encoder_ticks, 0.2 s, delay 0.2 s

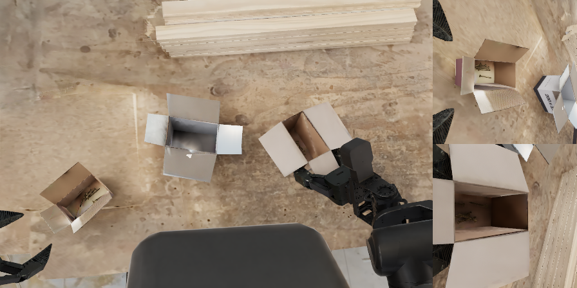R joints 32 -23 -10 -139 -7 57 28, 338 -251 97, 60 32 -73, 45 -89 -2, 65. L joints 8 109 -77 -115 45 -40 8, 183 353 112, 50 -49 -71, -70 -72 1, 90. Camera 128 21 939, 28 -6 -96, -3 -100 6
2413,1785,1933,461,1971,2692,2364,65,2142,3286,1172,735,2560,1589,2138,90

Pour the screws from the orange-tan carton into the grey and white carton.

2063,1536,2127,393,1918,2946,2500,58,2142,3286,1172,735,2560,1589,2138,89
